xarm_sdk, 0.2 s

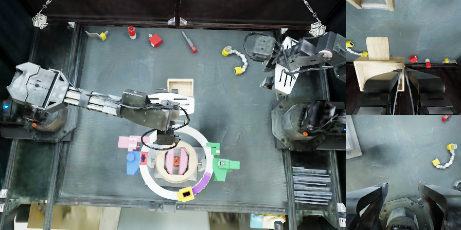R 66 -260 299, 8 31 -95, 96 -28 -1, 43. L 32 18 249, 56 1 -83, -3 100 -1, 3. Camera -254 -10 1008, 27 1 -96, 4 -100 0
right.set_servo_cartesian([65.9, -259.8, 299.4, -179.6, -18.7, 73.9])
right.set_gripper_position(619)
left.set_servo_cartesian([32.2, 18.1, 248.8, -179.6, 34.3, -178.3])
left.set_gripper_position(44)

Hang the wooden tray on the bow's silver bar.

right.set_servo_cartesian([67.4, -252.3, 301.2, -179.7, -18.9, 73.5])
left.set_servo_cartesian([9.9, 15.9, 246.5, -181.1, 30.5, -182.5])
left.set_gripper_position(0)
